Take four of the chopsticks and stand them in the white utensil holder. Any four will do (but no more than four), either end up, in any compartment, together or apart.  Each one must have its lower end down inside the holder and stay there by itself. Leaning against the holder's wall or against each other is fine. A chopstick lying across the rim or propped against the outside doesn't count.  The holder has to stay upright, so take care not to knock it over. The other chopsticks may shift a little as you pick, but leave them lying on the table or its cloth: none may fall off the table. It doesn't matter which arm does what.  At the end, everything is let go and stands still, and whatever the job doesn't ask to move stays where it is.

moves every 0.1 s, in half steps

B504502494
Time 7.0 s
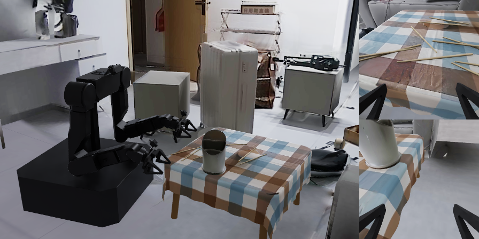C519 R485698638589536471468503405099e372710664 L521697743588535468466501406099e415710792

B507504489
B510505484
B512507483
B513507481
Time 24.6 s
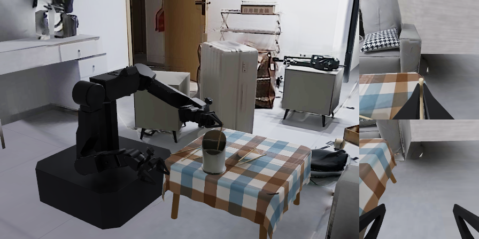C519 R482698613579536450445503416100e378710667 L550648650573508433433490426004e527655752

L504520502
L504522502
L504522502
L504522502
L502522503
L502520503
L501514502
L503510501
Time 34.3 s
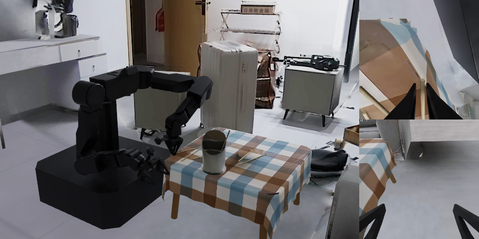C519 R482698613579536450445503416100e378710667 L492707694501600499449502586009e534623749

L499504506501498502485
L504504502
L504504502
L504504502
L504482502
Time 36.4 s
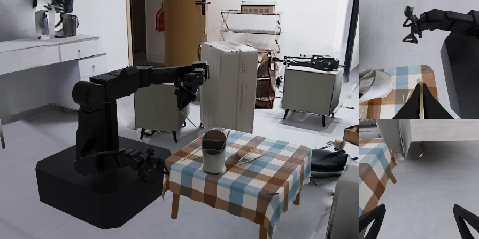C519 R482698613579536450445503416100e378710667 L500640685464569438419509557004e530607790

L554408477470478519497
L556412476470480519497e496514519
L560416476470480519497e497518514
L563426472470480524497
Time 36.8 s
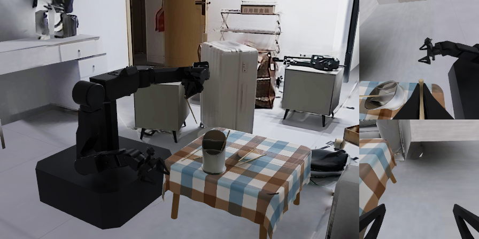C519 R482698613579536450445503416100e378710667 L509624678464548420411508546004e530609793

L566436473475480523497
L567436467473480524497
L567442464472480523497
L562454460473484522497
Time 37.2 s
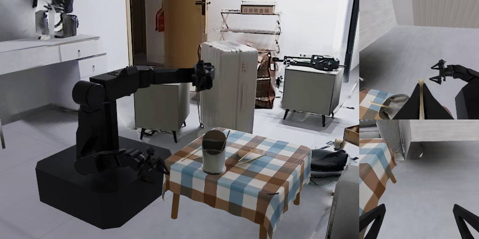C519 R482698613579536450445503416100e378710667 L521613672469526409405501532004e530612791

L560460460476486522497e511532469
L543472475485490514497e508526479
L542476476485492514497
L553470468479490516497
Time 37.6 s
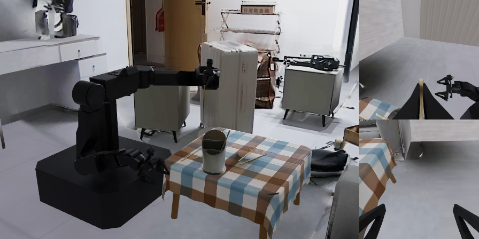C519 R482698613579536450445503416100e378710667 L530608666474511404404494526004e532616786

L544478472486492511497
L547490473490492511497
L558482468488492510497
L546490475491494508497
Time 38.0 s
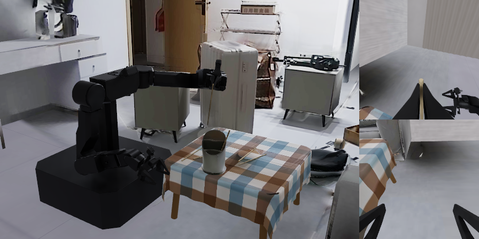C519 R482698613579536450445503416100e378710667 L539606659478502403403489522004e534619780

L544494477494496506497
L545494478493496504497
L543492478496494505497e504512469
L533496484e503512475
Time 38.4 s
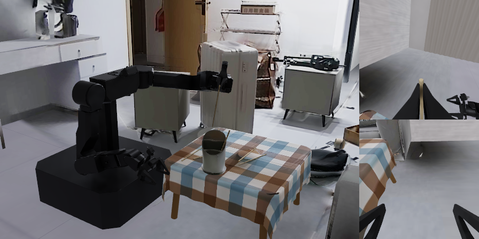C519 R482698613579536450445503416100e378710667 L545606655478498402403487522004e535620774

L532494487497498502497
L533494484
L521494492
L517492494
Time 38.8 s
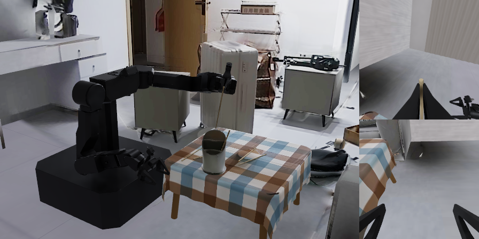C519 R482698613579536450445503416100e378710667 L549607653479498402403486521004e535621770

L516492495
L518492491
L515490493
L516490492
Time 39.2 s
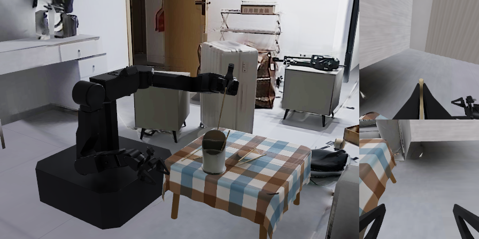C519 R482698613579536450445503416100e378710667 L552608651479498402403486521004e535622768

L515488493
L513488494
L508486497
L504486500
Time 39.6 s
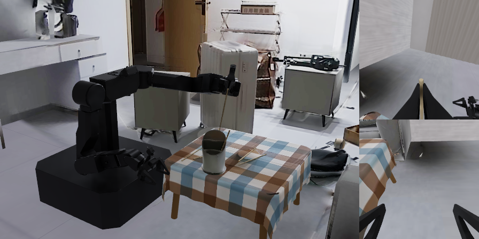C519 R482698613579536450445503416100e378710667 L554609650480498402403486521004e535622766

L502486499
L500486500
L500484500
L500484500
L500484500
L500484500
L500488500
L500488500
L500488500
L500488500
L500490500
L500494500
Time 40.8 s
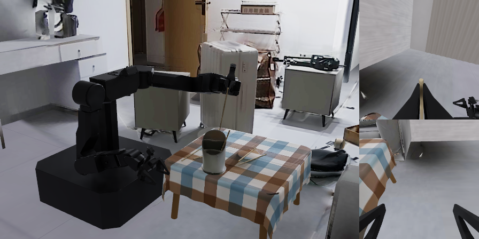C519 R482698613579536450445503416100e378710667 L554608650480497402403486521004e535621766

hold
hold
L500514500
L498530501
L494560502
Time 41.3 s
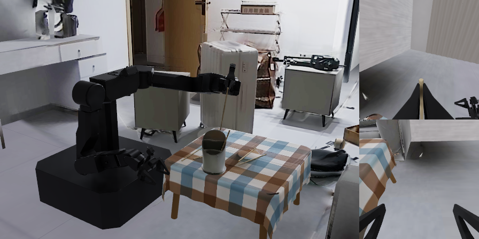C519 R482698613579536450445503416100e378710667 L554608650480496402403489520004e535622766

L489584502
L493590504503500505497
L489586505
L487584506
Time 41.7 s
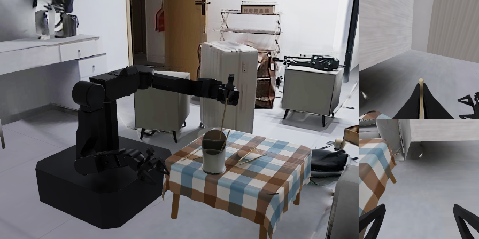C519 R482698613579536450445503416100e378710667 L553620649481495402403489520004e535629766

L487588506e493554512
L487594509505500504497e490558511
L488584508
L484566505
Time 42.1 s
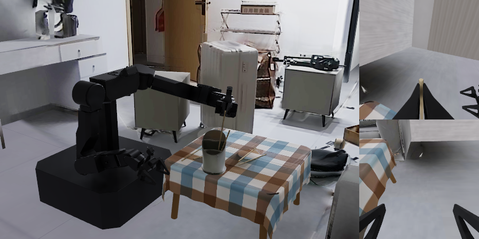C519 R482698613579536450445503416100e378710667 L552636650482497402402488519004e533637767

L486558504
L486556504
L486558504
L489546502
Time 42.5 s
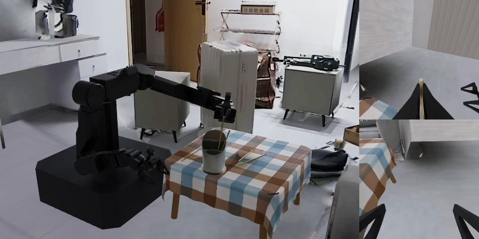C519 R482698613579536450445503416100e378710667 L550642650481496402402488519004e533640768

L488538500
L488536500
L488540500
L489540502
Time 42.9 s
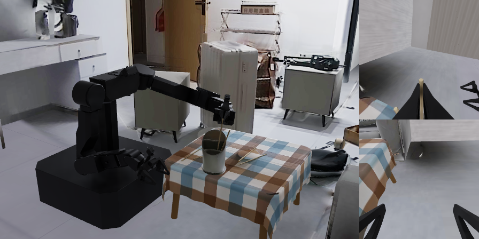C519 R482698613579536450445503416100e378710667 L549645650481495402403489520004e532642768

L491536501
L492538503
L494540502
L492538503
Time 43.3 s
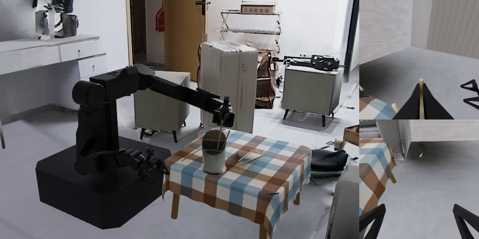C519 R482698613579536450445503416100e378710667 L549647650480495402403489520004e532643767

L494532502
L494526502
L494524502
L494524502
L494524502
L494524502
L494524502
L494524502
L494526502
L494526502
L494524502
L494524502
L494524502
L494528502
L494530502
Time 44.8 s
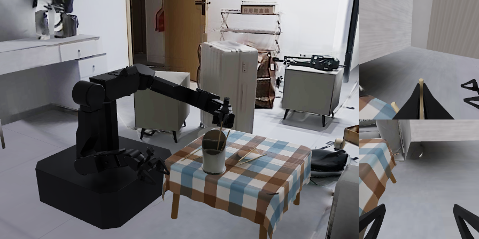C519 R482698613579536450445503416100e378710667 L549648650480495402403489520004e532644767

L494536502
L492538503
L493536504
L493532504
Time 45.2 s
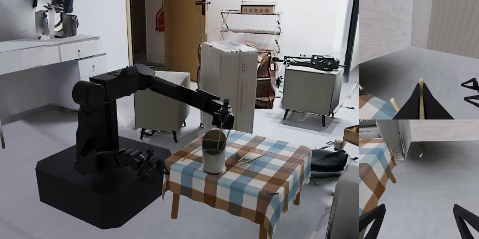C519 R482698613579536450445503416100e378710667 L548650650480495402403489520004e532644767

L495528503504502502527
L495528503504502502527
L497526502503500505519
L496522500
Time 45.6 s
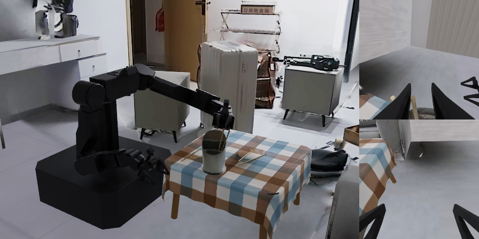C519 R482698613579536450445503416100e378710667 L548651650480496402403489521029e532644767

L494522502
L494522502
L495522503
L497514521502500503505
L500508540504500502505
L501504568509502499500
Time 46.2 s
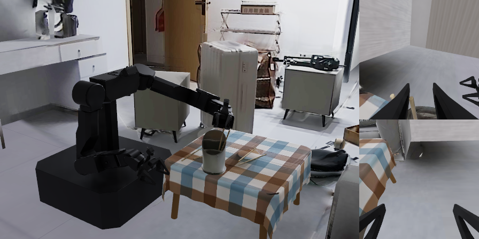C519 R482698613579536450445503416100e378710667 L548650653479497402403489521033e532644770

L498502587516502495500
L494498580516502495500
L475502568522508490500
L463508561531512485500
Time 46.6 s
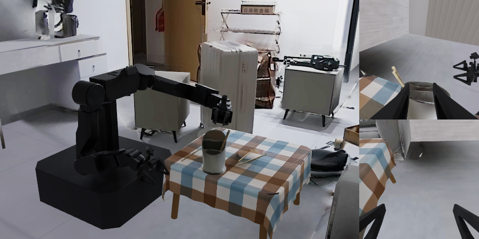C519 R482698613579536449445503417100e378710667 L547653666476514404403491522033e531639782

L457502556531512482500
L458502549530510483500e493470545
L447516539531512485500e494480532
L443520529529512486500
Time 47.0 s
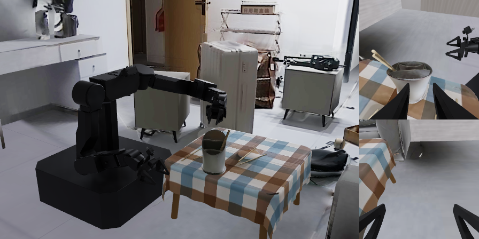C519 R482698613579536449445503417100e378710667 L539656674474540412404497528033e531633788

L445520526530512483500
L446524523530512483500
L445530518532512484500
L445532518532512484500
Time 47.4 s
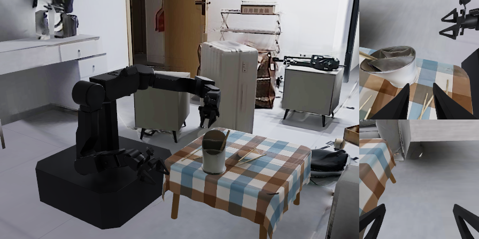C519 R482698613579536449445503417100e378710667 L530662677475563426406501533033e531629788

L445532511531514485500
L442534506531514485500
L440538498531514485500
L438538499532516484500
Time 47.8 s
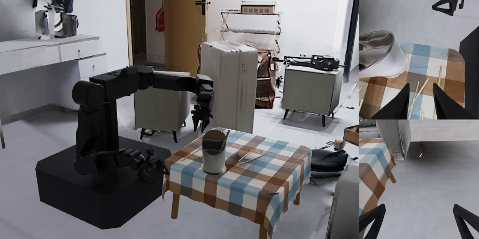C519 R482698613579536449445503416100e378710667 L522670679479581445408503539033e533626782

L445540500531516485500
L450540499528516484500e507506448
L455540500529512486500e506508446
L454542499529512489500
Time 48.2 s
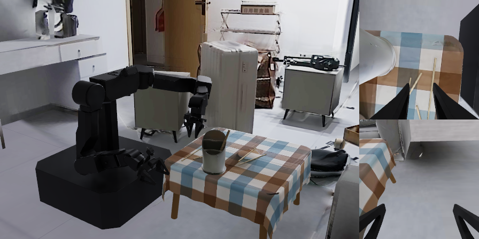C519 R482698613579536449445503416100e378710667 L515677678486593466412504547033e534626772

L458546501527514490500
L464538499524512489500
L474534500523508488500
L476536499523508488500e500468441
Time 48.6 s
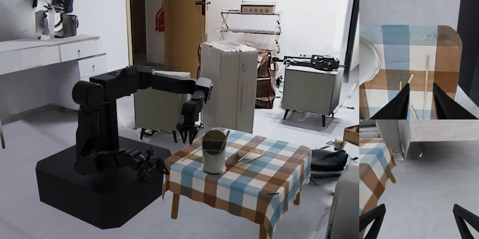C519 R482698613579536449445503416100e378710667 L509686678493598483415502553033e535626760

L477540501521508492500e499464439
L482540502521510489500
L483550504517506494500
L483558504514504496500
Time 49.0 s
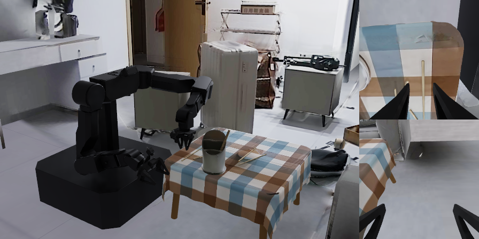C519 R482698613579536449445503416100e378710667 L506692677500600494419503558033e534622750

L492540505511500498500e496484467
L488544510508500502500e496486472
L498536511506502498500
L504522502
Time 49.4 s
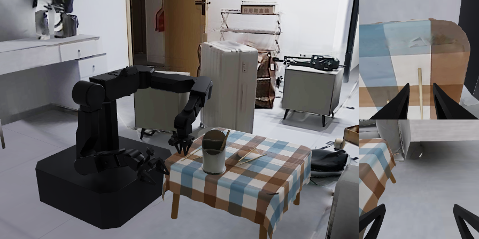C519 R482698613579536449445503416100e378710667 L505699677500600498419501559033e533622745

L499526506
L496530505e498498485
L494532509e496498483
L496522512507500500500
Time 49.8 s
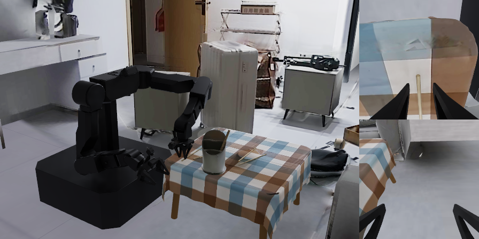C519 R482698613579536449445503416100e378710667 L504704678500600499419500559033e533622743

L500512504
L500514500
L498516504
L498520508
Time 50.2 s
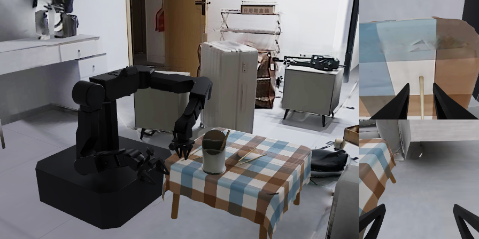C519 R482698613579536449445503416100e378710667 L505705677501600499419501558033e533622742

L497520507
L495516508
L494514509
L492514510
L492514510
L492514510
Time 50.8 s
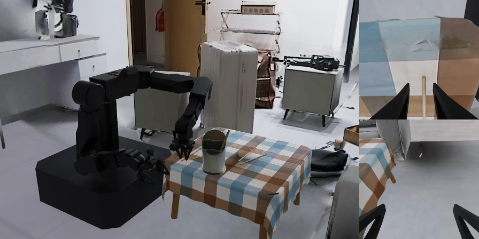C519 R482698613579536449445503416100e378710667 L506705677501600499419502558033e533622742

L492514510
L493512507
L496506505
hold
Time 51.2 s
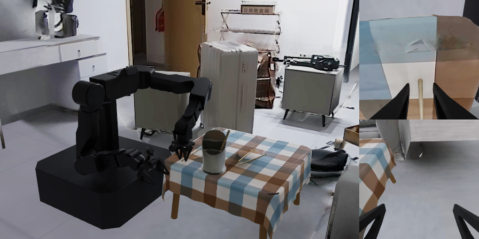C519 R482698613579536449445503416100e378710667 L505707678500600500419500558033e532623742

hold
hold
L500500500500498500480
L500502500498498501480
L499502503498500501477
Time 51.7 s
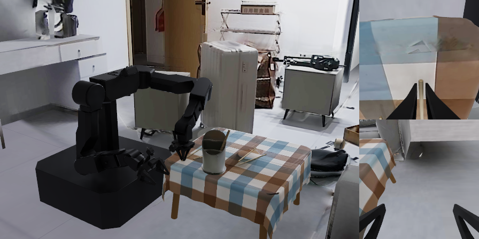C519 R482698613579536449445503416100e378710667 L505707677500600499419501558008e532623742

L500500504500500500488
L500500504
L500498504
L500498504
L500478504
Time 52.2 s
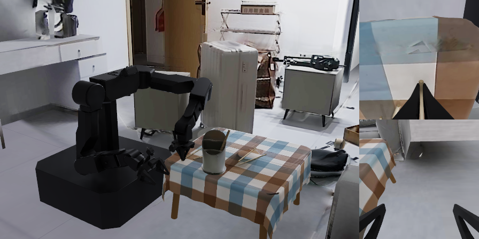C519 R482698613579536449445503416100e378710667 L505707677501600499418501558004e533623742

L500456504
L503416501493498504496
L508380495486496504496
L522366493474492507496
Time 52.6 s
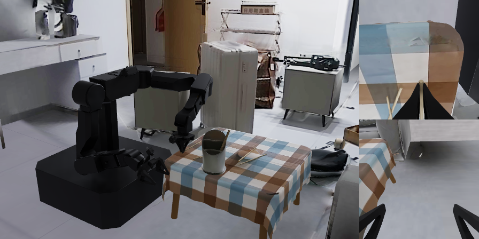C519 R482698613579536449445503417100e378710667 L504693677496600495417500556004e533617747

L516376495467490512496
L513392501466488514497
L512398500465490515496
L512400497465490515496
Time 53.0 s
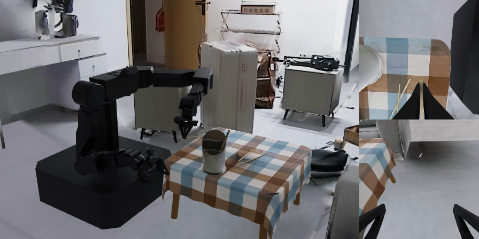C519 R482698613579536449445503417100e378710667 L506675675486595472413502549004e535611762

L516400499465490513496
L517400496464490514496
L517400496464490514496
L521402499465490513496
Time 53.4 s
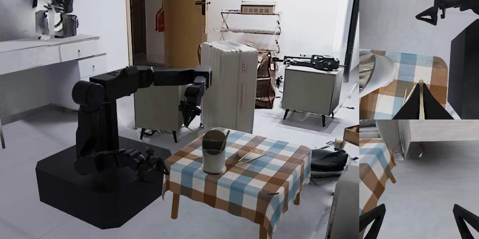C519 R482698613579536449445503417100e378710667 L508658673478583449410502543004e534610774

L519402497466490514496e493508556
L525402494465488515496e492514550
L523408492463488517496
L529426498469488518496
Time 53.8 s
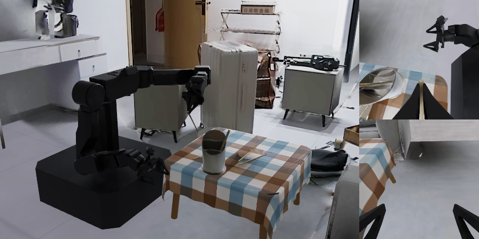C519 R482698613579536449445503417100e378710667 L511639671473564428407503537004e533612782

L533422496467488519496
L541422490467486519496
L546426490469486518496
L552428488469488518497
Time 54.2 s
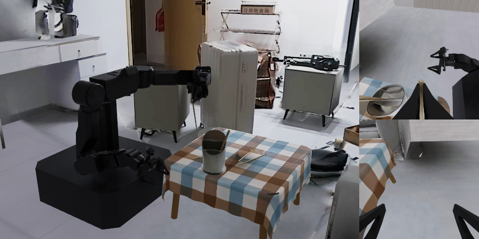C519 R482698613579536449445503417100e378710667 L516624667471542414405499531004e532614785

L553428487469488518496e500528504
L561438484470486519496e502532499
L554444480470488519496
L552450474472492516496
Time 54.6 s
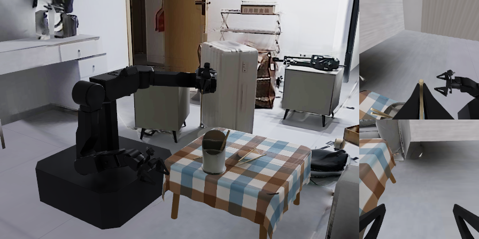C519 R482698613579536449445503417100e378710667 L527612664475518405403494524004e533619784

L551452472474494515496
L563466469478492514496
L568472468480492513496
L566484470488492510497
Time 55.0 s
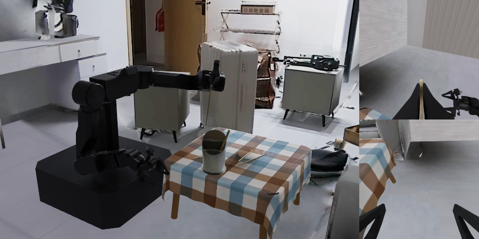C519 R482698613579536449445503417100e378710667 L537606657477502403403489522004e534622778

L560492476491494508497e504518462
L541494486494496506496e503516475
L535498487496496505496
L528496489
